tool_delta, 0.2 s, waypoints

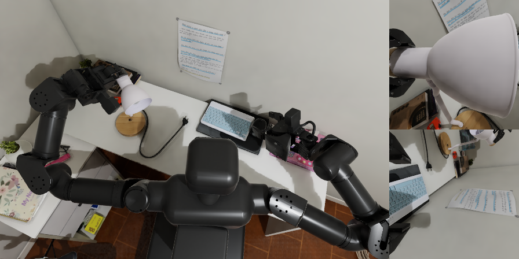R 276 810 478, -59 37 72, 76 -3 65, 92. L -290 725 629, 38 62 69, -70 68 -22, 49. Camera 1064, 1 88 47, 100 -1 0

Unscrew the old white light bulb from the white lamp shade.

R523458550510507497489 L502484507498493495481
